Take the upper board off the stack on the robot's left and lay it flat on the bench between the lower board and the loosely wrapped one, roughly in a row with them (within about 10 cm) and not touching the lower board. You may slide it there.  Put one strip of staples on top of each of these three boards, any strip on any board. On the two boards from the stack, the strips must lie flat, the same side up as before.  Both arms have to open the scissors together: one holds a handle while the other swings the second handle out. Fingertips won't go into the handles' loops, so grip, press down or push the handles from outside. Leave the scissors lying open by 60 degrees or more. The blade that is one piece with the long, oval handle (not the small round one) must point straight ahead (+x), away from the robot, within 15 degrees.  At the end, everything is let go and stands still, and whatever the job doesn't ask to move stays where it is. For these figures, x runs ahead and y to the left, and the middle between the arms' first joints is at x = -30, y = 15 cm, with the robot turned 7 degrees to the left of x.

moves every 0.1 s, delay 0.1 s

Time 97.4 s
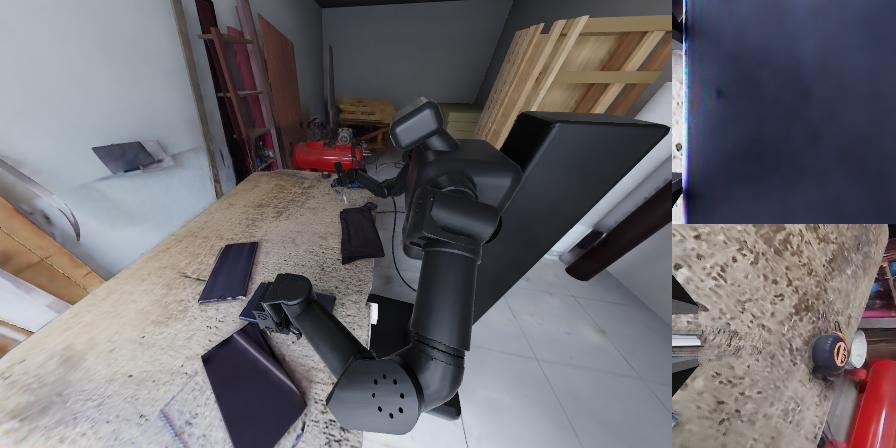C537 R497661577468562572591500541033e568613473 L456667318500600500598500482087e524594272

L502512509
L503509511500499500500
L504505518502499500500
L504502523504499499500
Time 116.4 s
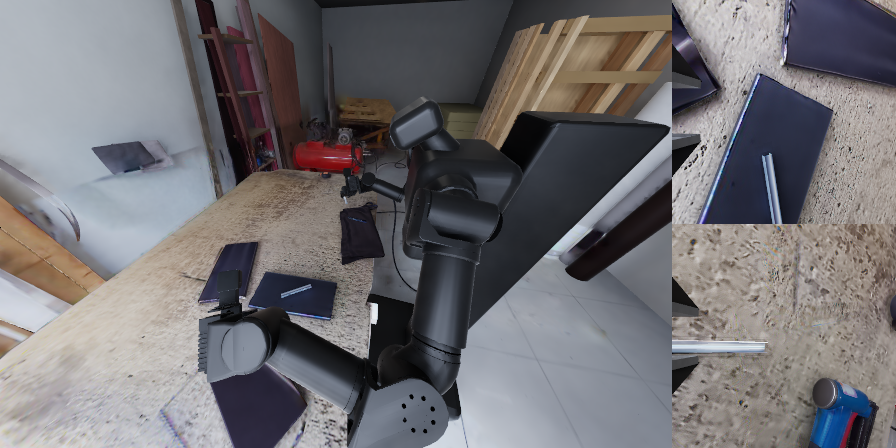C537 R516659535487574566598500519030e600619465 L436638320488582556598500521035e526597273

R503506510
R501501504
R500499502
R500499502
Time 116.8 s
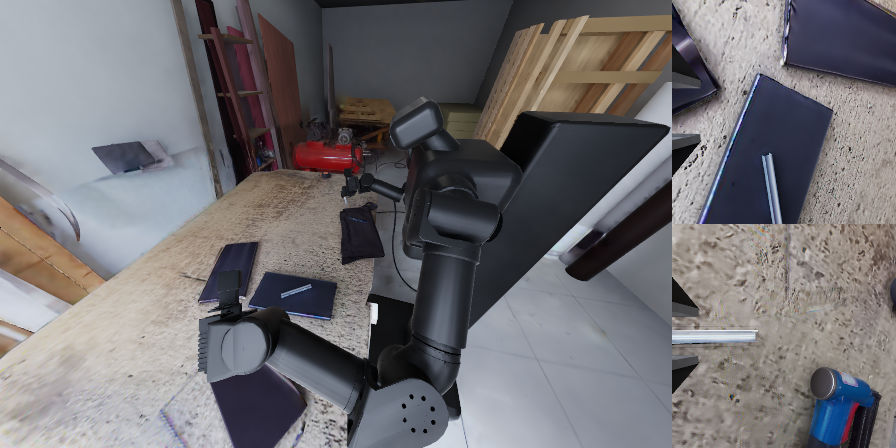C537 R517661539490575566599500516030e599619465 L436638320488582556598500521035e526597273

R500499502
R500498502
R500499501
R499499501
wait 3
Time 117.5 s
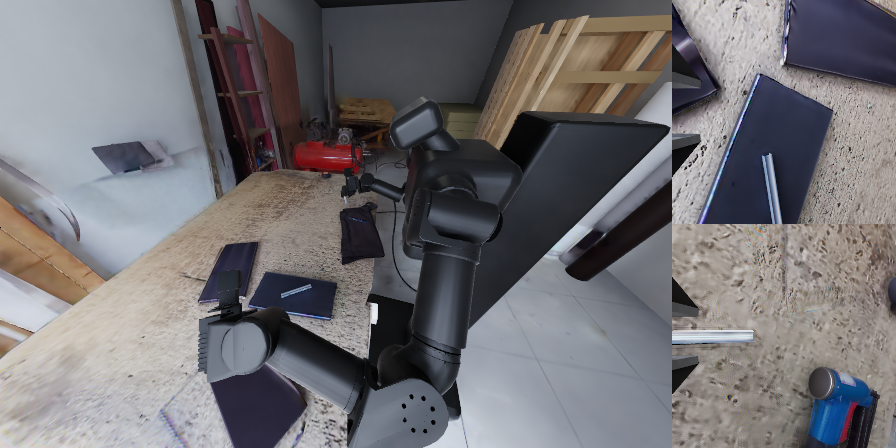C537 R517661540489574566599500515030e598619466 L436638320488582556598500521035e526597273

hold
R500507501500499500500
R500514502
R501517501
R501516499
R500513498
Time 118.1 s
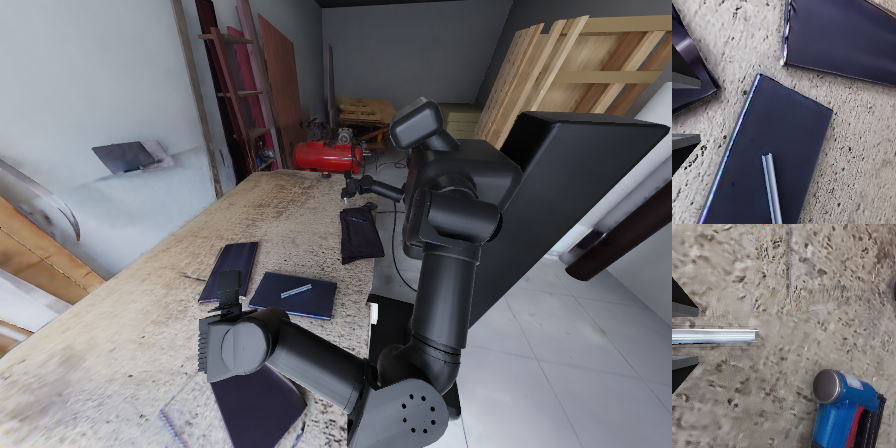C537 R517666541489574566599501516030e598619465 L436638320488582556598500521035e526597273

R499510497
R499506498
R499503498
R499501499500499500470
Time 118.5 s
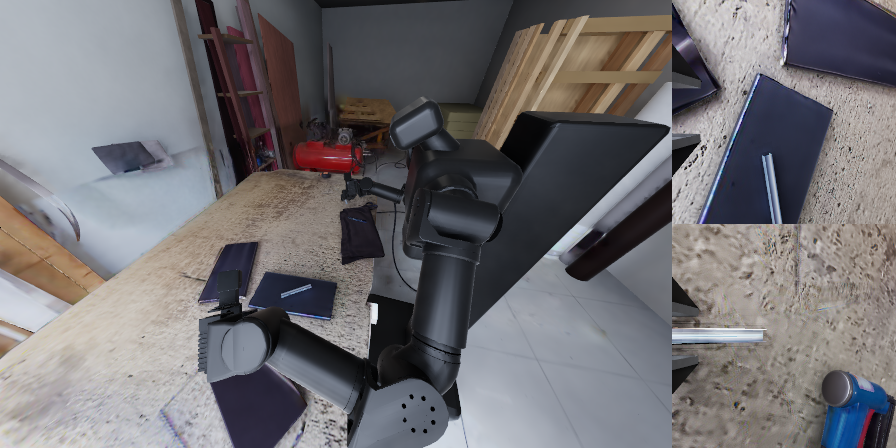C537 R517669541489574566599500516030e598619465 L436638320488582556598500521035e526597273

R499501498500499500470
R500501498500499500482
R500501498499500500489
R500501499499500499489
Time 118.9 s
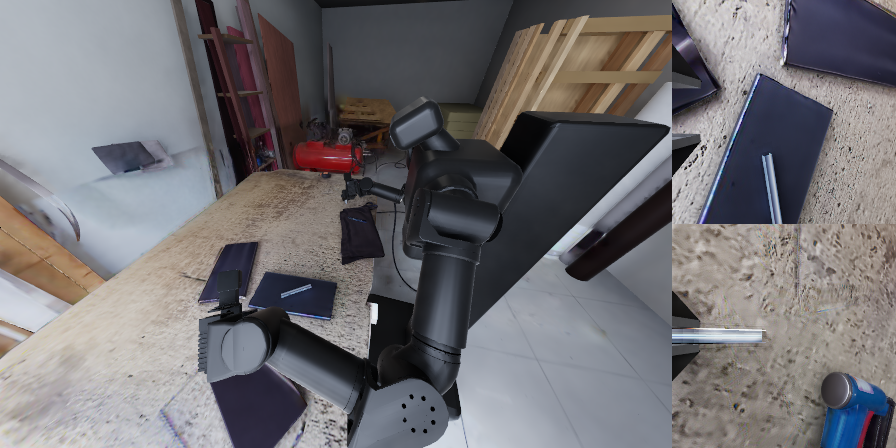C537 R517669540488574566599501517013e598619465 L436638320488582556598500521035e526597273

R500501499500500499488
hold
hold
hold
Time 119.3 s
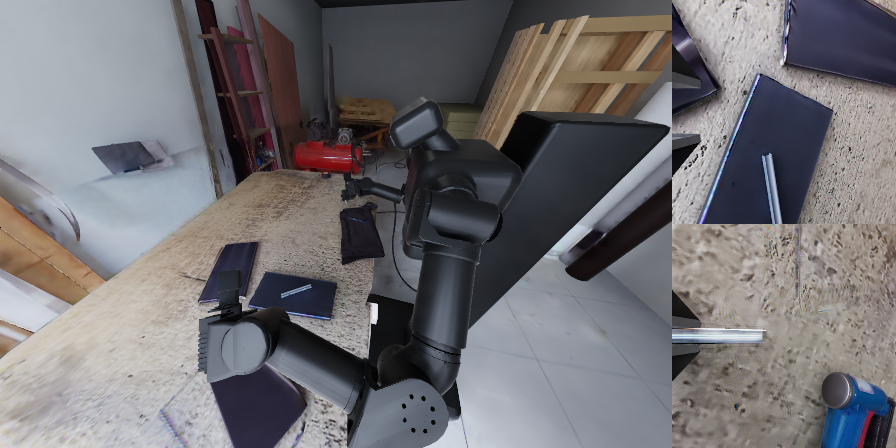C537 R516669540489574566599500517013e598619465 L436638320488582556598500521035e526597273

hold
R500490495500497500490
R499479491500495500490
R495469478501487501490
R492467465501479501490
R491474451501472500490
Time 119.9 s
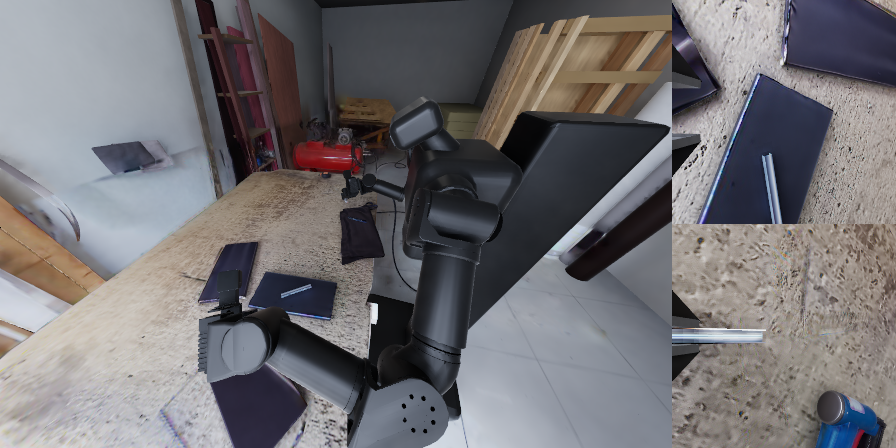C537 R514661532479575563595501531013e604617466 L436638320488582556598500521035e526597273

R490478445502469500490
R490483441501468500490 L505496509501502500500
R490487440501468500490e522484510 L511492518501505500500
R490489440501468499490e516484512 L520493533502509500500
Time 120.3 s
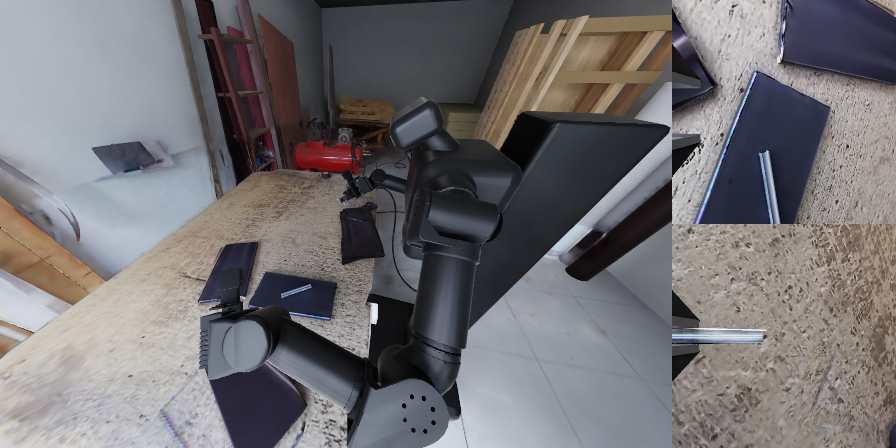C537 R509653508453575547572501569013e616610470 L437637322489581557598500520035e526597273

R490491440501468500490 L526497544503511500500
R489491441502468500490 L532501553505514500500
R490494439501468499490 L535503557505515500500
R488494439501467500490 L536505559505515500500
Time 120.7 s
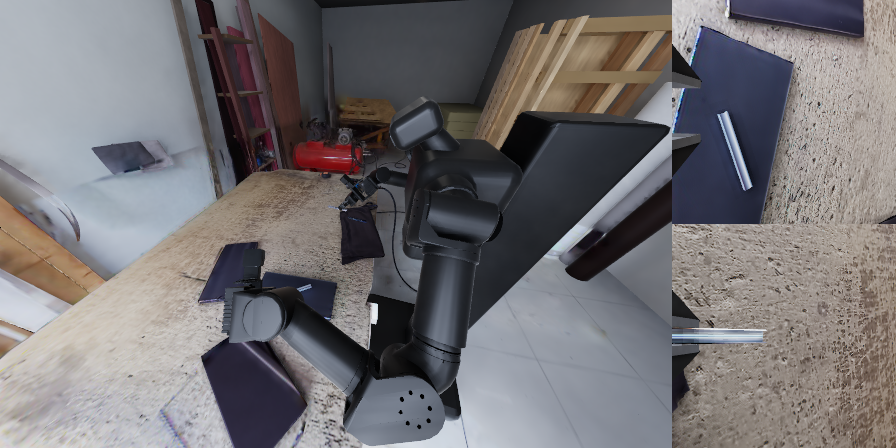C537 R505651483437575521533501594013e619604477 L448635339498579562600500503035e527599275

R487494440501467501490 L535505559505516499500
R487494439501467501490 L534504559504516499500
R487494440501468501490e469493521 L534503559504515500500
R487495440501468501490e462498517 L535503560505515500500
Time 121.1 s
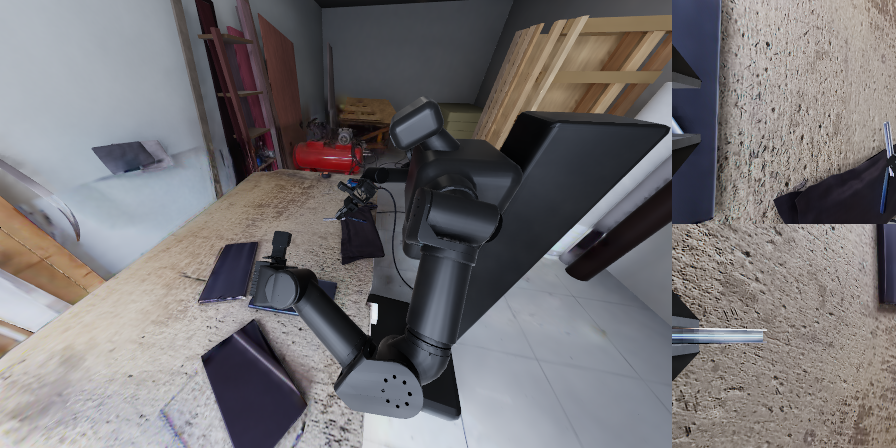C537 R500650457435575489485501599013e612598488 L462638363513575565598499482035e525604281

R486494439501468502490 L534504559505516499500
R485494440501467502490 L534504559505516499500
R485495440501467502490 L533505558504515499500
R485496447501471502490 L529504552504513498500
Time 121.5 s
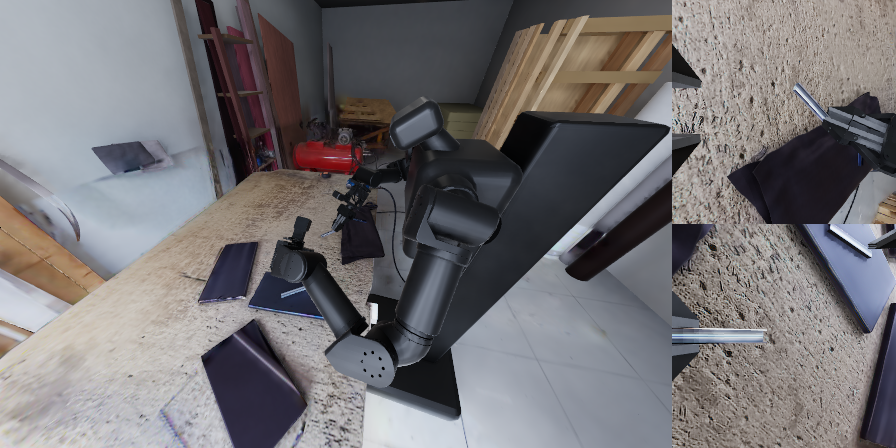C537 R496650432447575460441502581013e595598493 L476640386528570565592500461035e522609291

R486496451501474502490 L526503546504512498500
R489496463501481502490 L518503533502509499500
R491495473500486502490 L514502524501507499500
R494496487500493501490 L506500512501503500500
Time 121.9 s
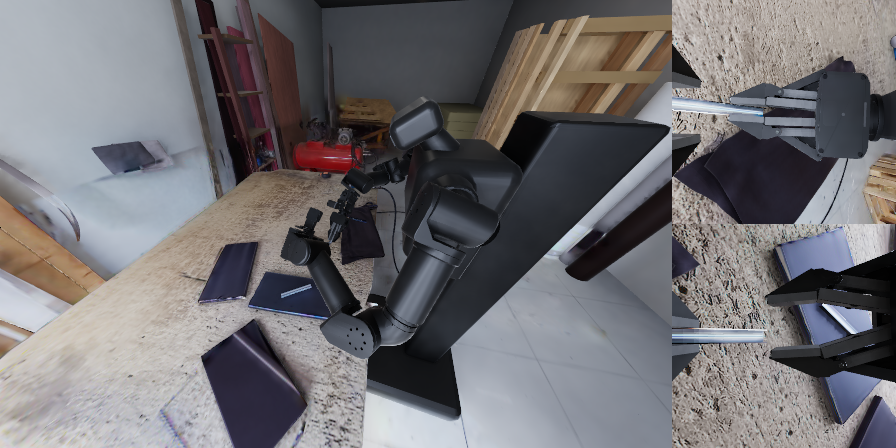C537 R493650414463575445418501557013e579599492 L486642402539567563585499448035e519613301

R495497497e497503497 L502499505
R497497500e501503498
R498497500
R498497500
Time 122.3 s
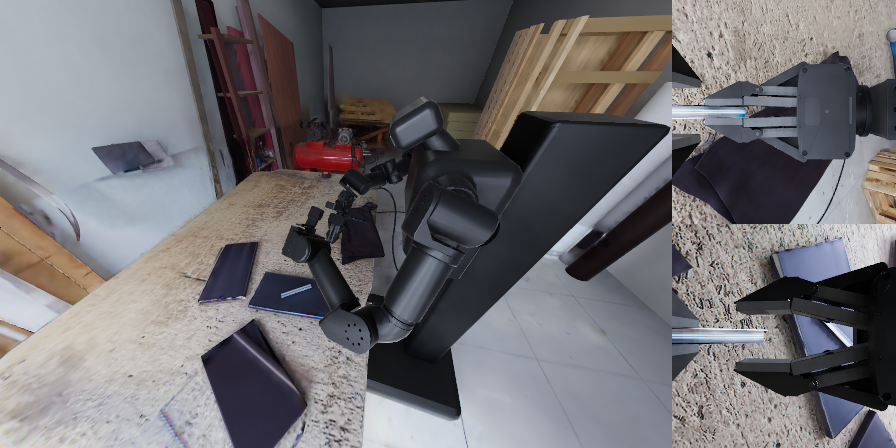C537 R492650412465575444416501554013e576600491 L487642403540567563584499446035e518613303

R498497500
R498498500
R499498500
hold
hold
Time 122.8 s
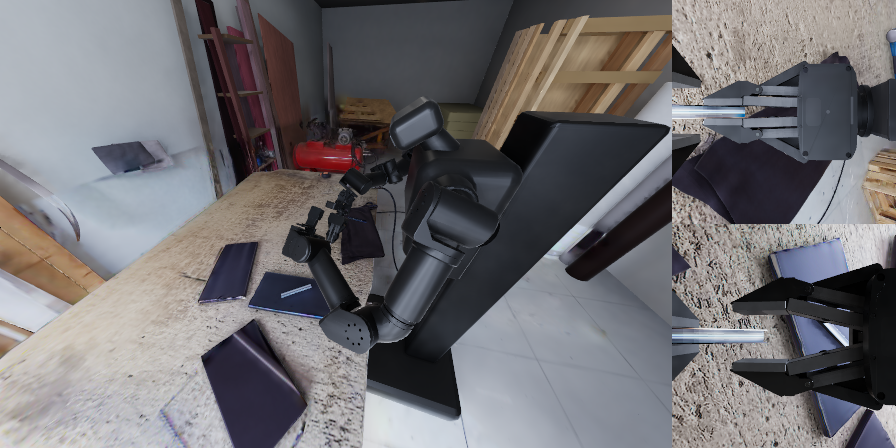C537 R492649412464575444416500554013e576600491 L487642404540567563584499446035e518613303

hold
L500507500
L500513500
L501517499
L501517499
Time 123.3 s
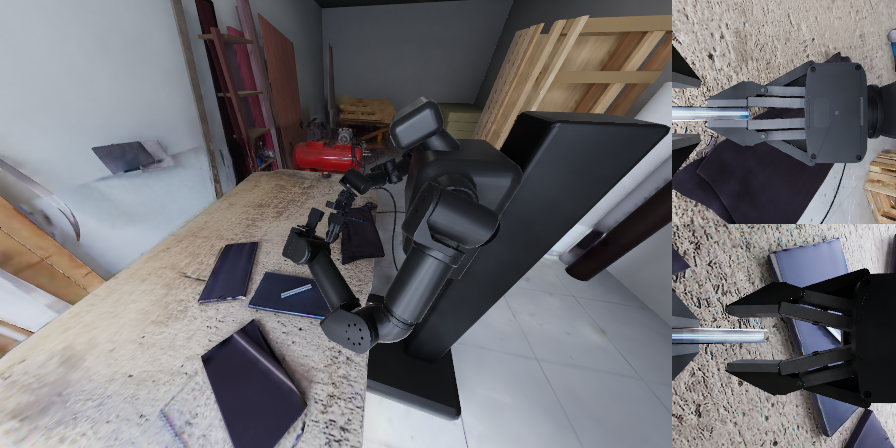C537 R492649412464575444416500554013e576600491 L487644404540567563584500446035e519613303

L501513499
L501510499
L501506500
L501503500
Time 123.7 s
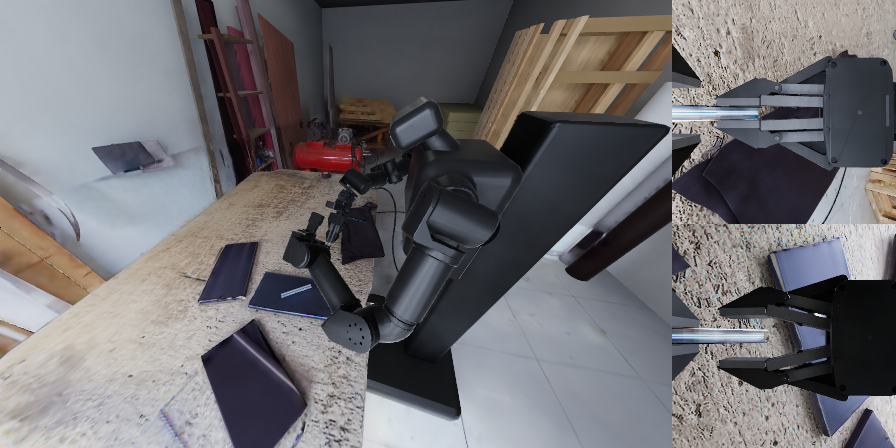C537 R492649412464575444416500554013e576600491 L487649404540567563584500446035e520614304

L501502499500500500465
L501502499500500500465
L500502499499500499477
L500501499499500499488
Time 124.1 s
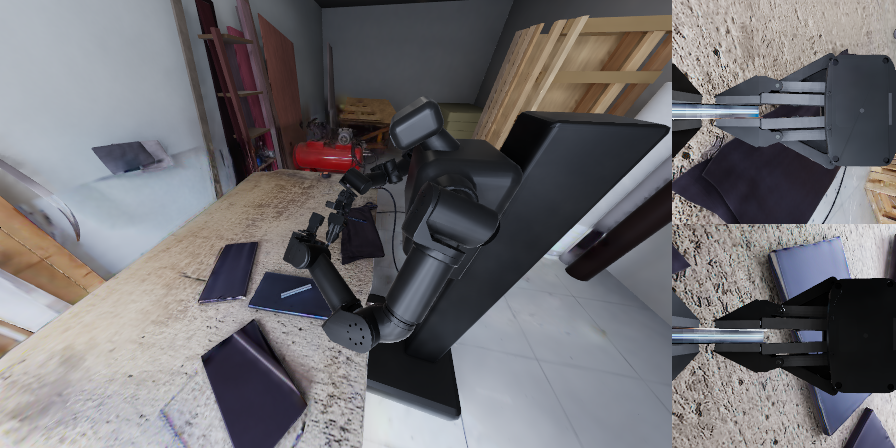C537 R492649412464575444416500554013e576600491 L487649404540567563584500446013e520614304

L500501499500500500488
L500501499500500500488
hold
hold
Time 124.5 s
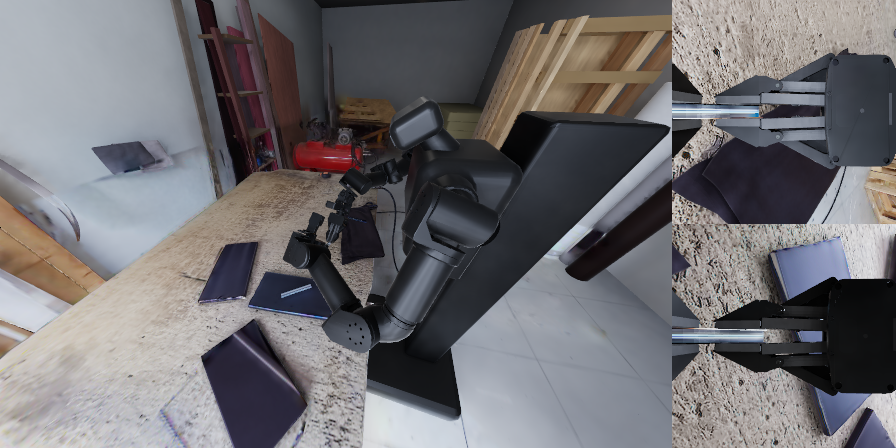C537 R492649412464575444416500554013e576600491 L487649404540567563584500446013e520614304

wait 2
R500500500500500500518
R500500500500500500518
R500500500500500500515
R499500500500500500505
hold
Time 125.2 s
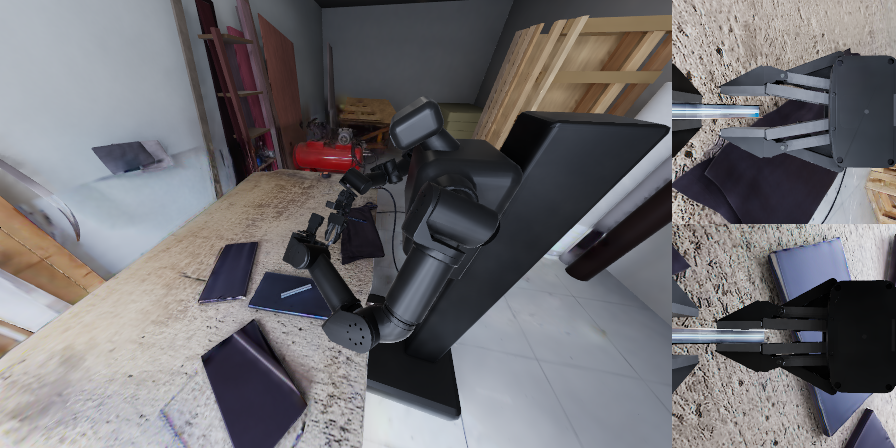C537 R492649412464575444416500554029e576600491 L487650404540567563584499446013e520614304

hold
hold
R502491506500501500500
R503481511500503500500
R507480530502507500500 L495497490500497500490
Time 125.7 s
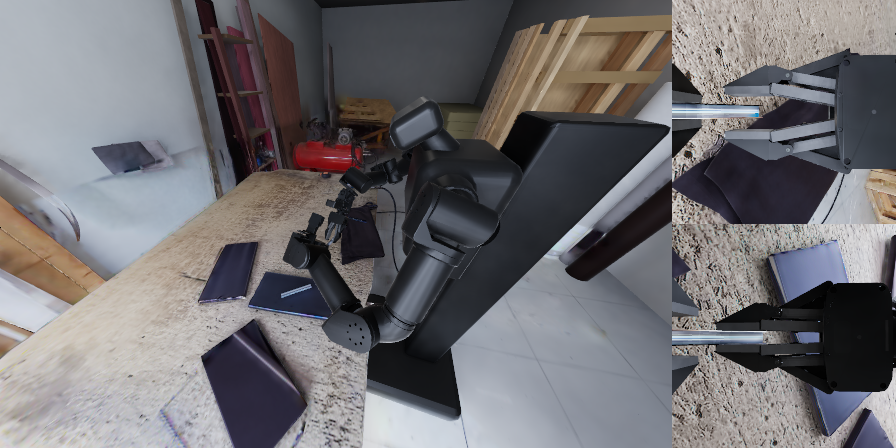C537 R492646413464575444416501555030e577599492 L487649404540567563584500446013e520614303

R513484544503510499500 L490495480500493500490
R517492558504513498500 L483496464500488500490
R519497563504515498500 L480497454500486500490
R522504566504515497500e550469514 L475499443499484500490
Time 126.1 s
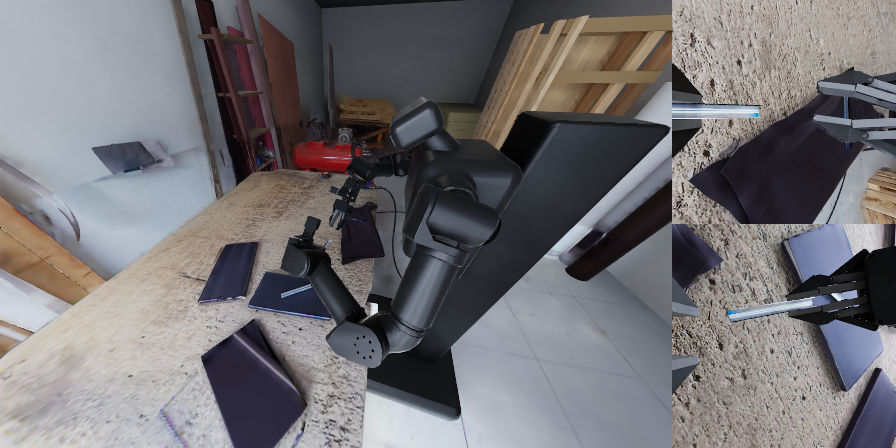C537 R497640431457577452426500567030e588591498 L482647394533566568590500456013e523612296

R523507566503515496500e548466511 L474499439499482499490
R525511564503515495500 L473500437499481499490
R524514566504515495500 L474501437499481500490
R525517564503515495500 L474502437499481500490
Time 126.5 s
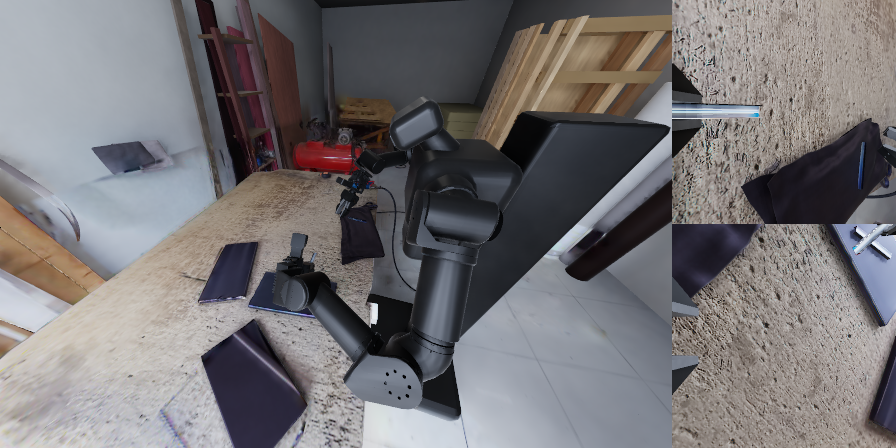C537 R505641457450580465442499581030e606578503 L471646371515566574598500480013e532608282

R526518564502515495500 L475502437499482499490
R525519562501515495500 L474503437499482499490
R523519562501515496500 L473504437499481500490
R522520561502515496500e520508486 L473505437499481499490
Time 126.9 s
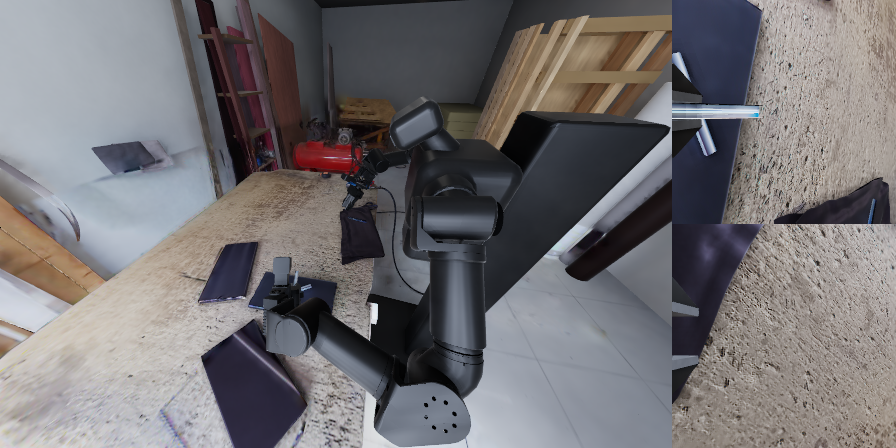C537 R514647482449583478460500591030e619575499 L459646346495566575600500506013e541604273

R522522560502515496500 L474505437499481499490
R518522551501513497500 L473506437500481500490
R515522544500511497500 L473507438500481500490
R510521528500507498500 L473510439500482499490
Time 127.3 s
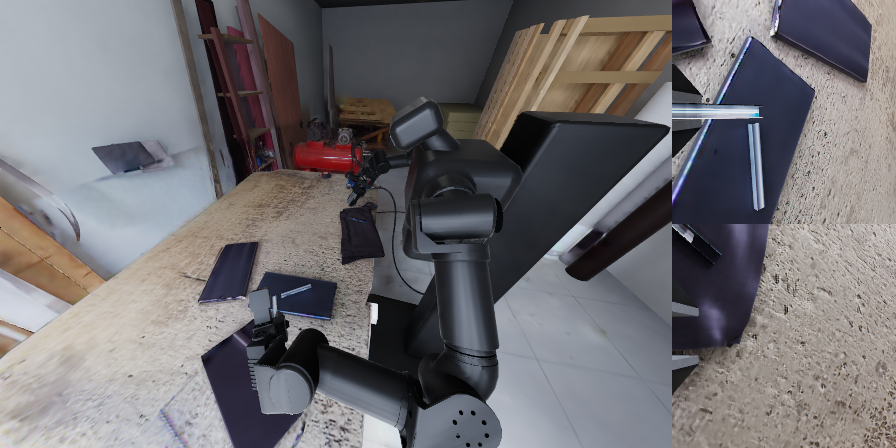C537 R521656505450586489478500598030e624578495 L448648321476567570595500532013e545602270

R506520517500504499500 L473510440500482500490
R503512506 L475513447500483500490
R502504502 L479515455501486500490
L485516469501491500490
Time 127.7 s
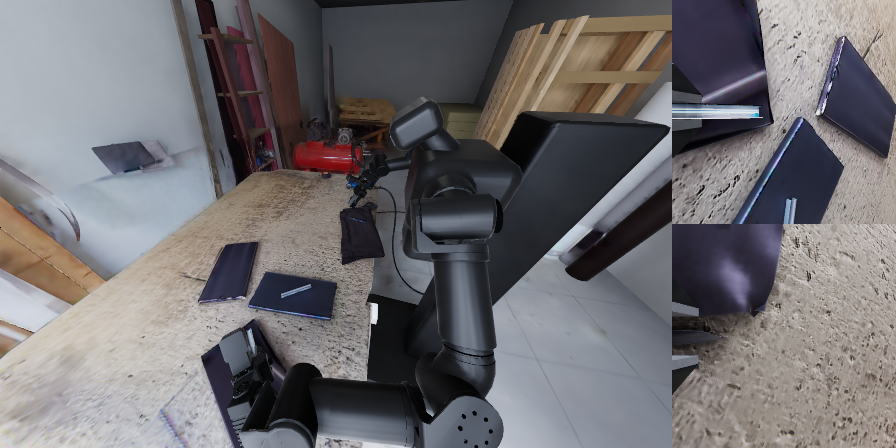C537 R524662511451587491483500599030e623579495 L438653299460567563584499554013e544602271

L489516479500493501490
L493513491500496501490
L497511497
L498505499
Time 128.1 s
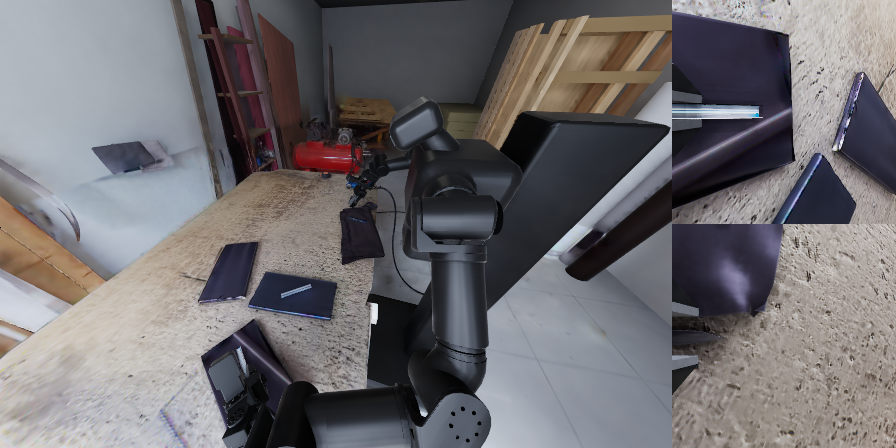C537 R524662511451587491483500599030e623579495 L434659291455567559580500561013e542603272

L499502500
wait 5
R500501502
R501502503
R502503504
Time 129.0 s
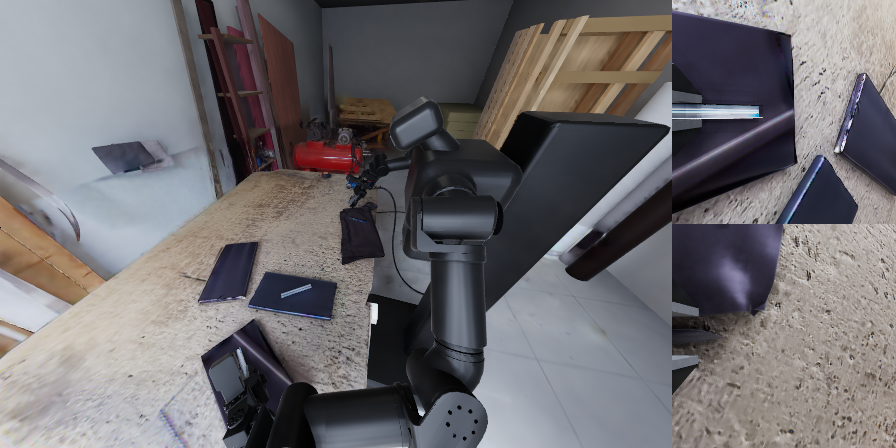C537 R524662511450586491483500599030e624579495 L434660291455567559579500561013e542604273

R502503503
R502504502
R501505500
R500506500
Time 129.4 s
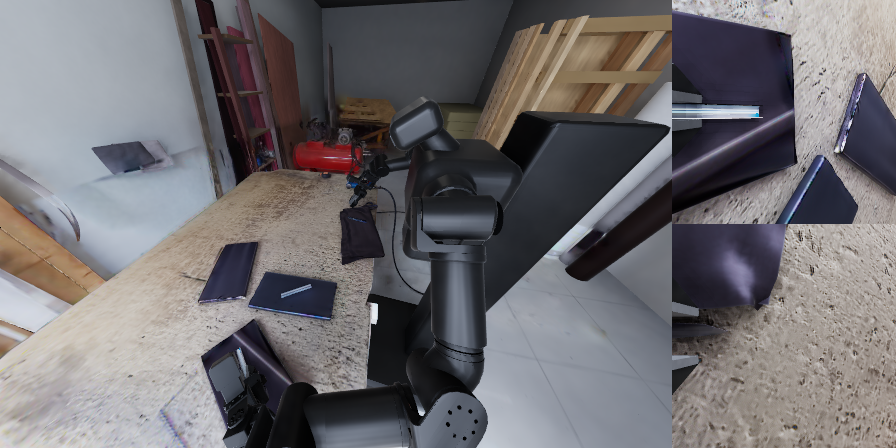C537 R524663512450586491483500599030e623579494 L434660291455567559579500561013e542604273

R499505501
R500504501
R500504500
R499505500
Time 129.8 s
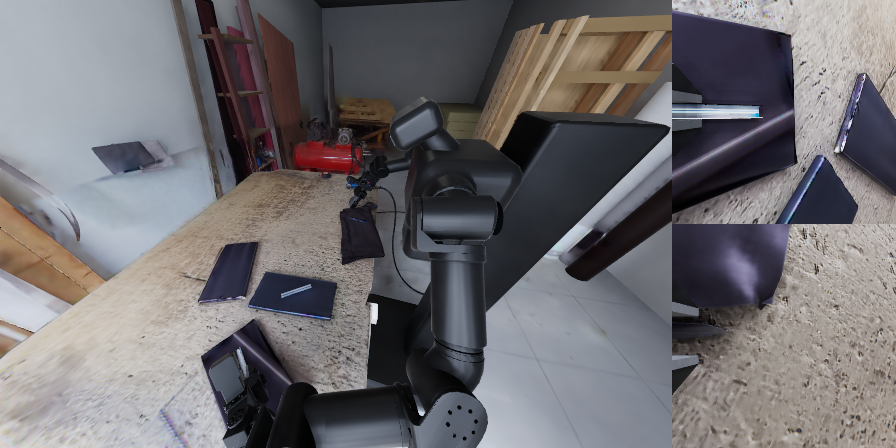C537 R524665512451587491483500599030e623580495 L434660291455567559579500561013e542604273

R499505500
R499504501
R500504501
R500505500
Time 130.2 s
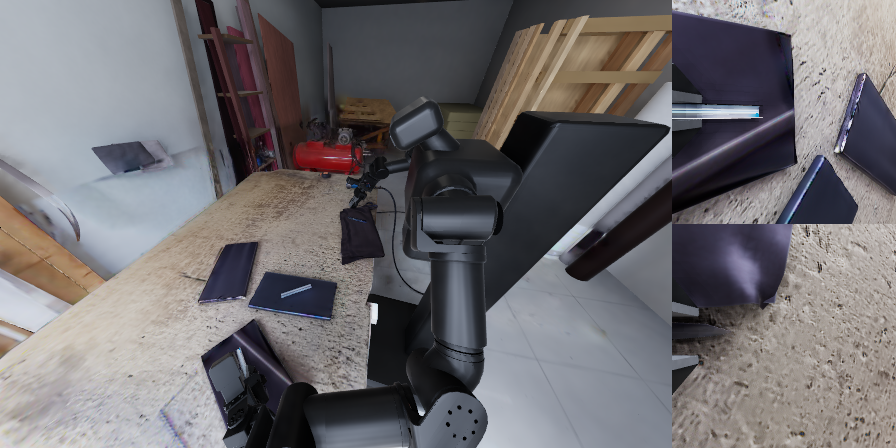C537 R524667512451586491483500599030e623580495 L434660291455567559579500561013e542604273

R500505500
R499504500
R499504501
R499503501
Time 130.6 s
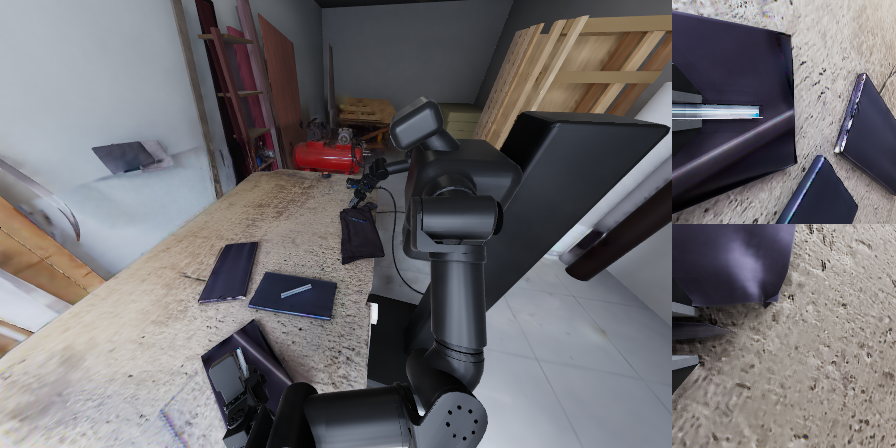C537 R524668512451587491483500599030e622581495 L434660291455567559579500561013e542604273

R500503500
R500503500
R500502500
hold
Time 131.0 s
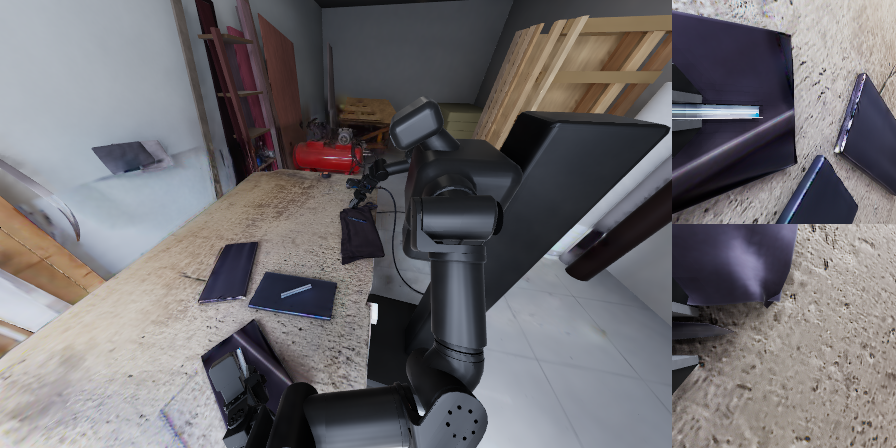C537 R524669512451587491483500599030e622581495 L434660291455567559579500561013e542604273

hold
hold
R499501500501499500470 L500500500500500500518
R499501500501499500470 L500500500500500500518
R501502500500500499481 L500500500500500500515
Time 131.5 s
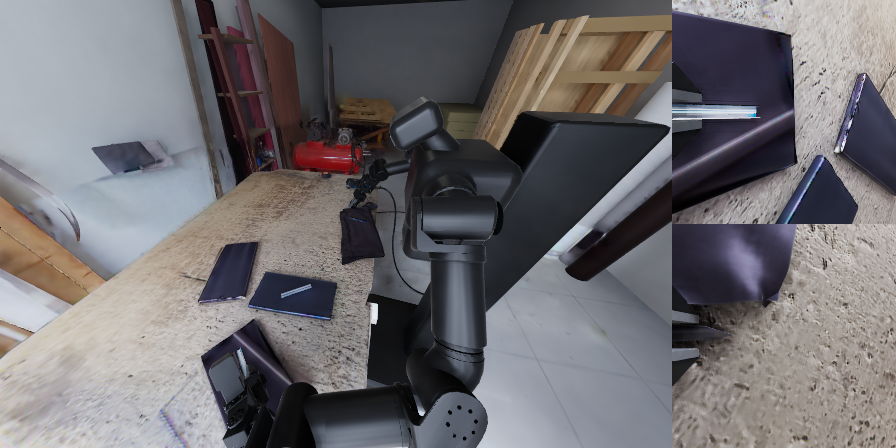C537 R524669512450586492482500598017e622581495 L434660291455567559579500561020e542604273

R501502500500500499486
R502502500500500499486
R502502500500500499486
R502502500 L501489504
R502502500 L502479508501502500500
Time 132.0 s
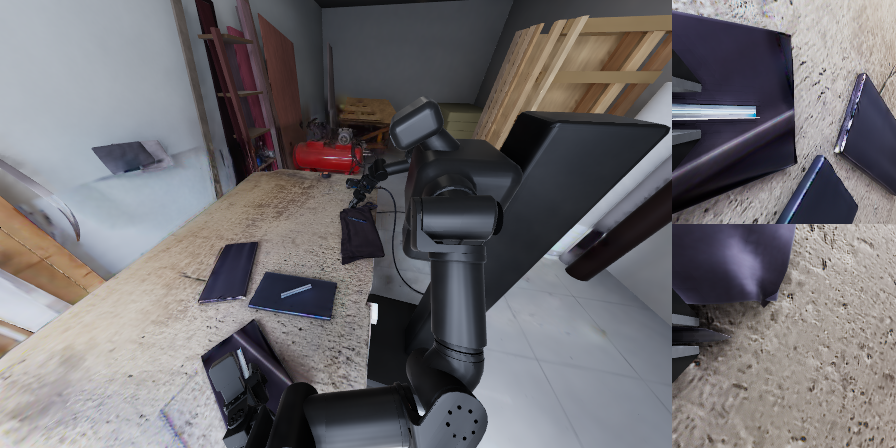C537 R524669512451586492482499598015e621581495 L434659291455567559579500561029e542604273

R502502500 L506471522502506502500
R502502500 L510471535502507502500
R502502500 L515475549504510502500
R502502500 L518478557505512503500
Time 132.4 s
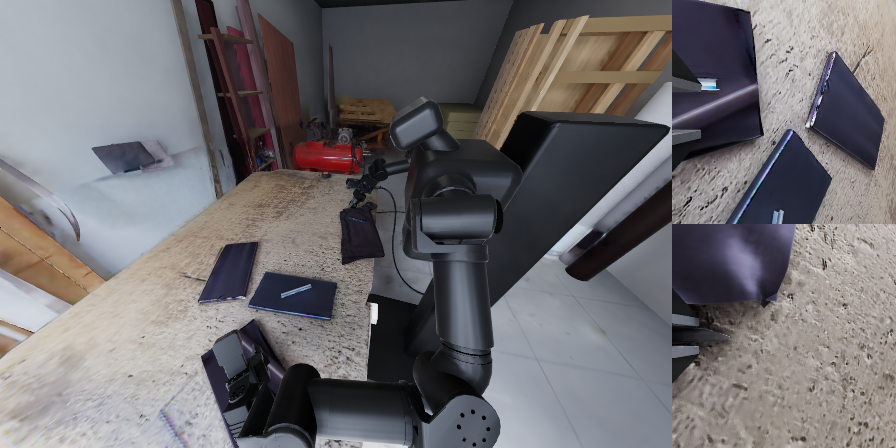C537 R524669512451587492482499598015e621581495 L437649302458564565584500554029e544603271

R502502500 L519484561505513502500
R502502500 L519487562505513502500
R502502500 L519489563506512502505
R502502500 L518489563506512502505
